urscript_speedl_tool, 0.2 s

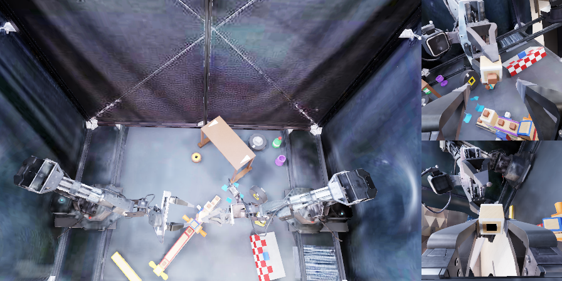R 13 1005 154, -98 17 -6, 14 94 32, 31. L -44 996 160, 98 17 -9, -14 34 -93, 58. Camera 1245, 3 91 42, 100 -3 0

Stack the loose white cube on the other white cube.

speedl(in_tool([0.000, 0.000, 0.000, 0.00, 0.00, 0.00]), a=5) # right
rq_move(180) # right
speedl(in_tool([-0.002, -0.003, 0.043, 0.01, 0.00, -0.01]), a=5) # left
rq_move(14) # left
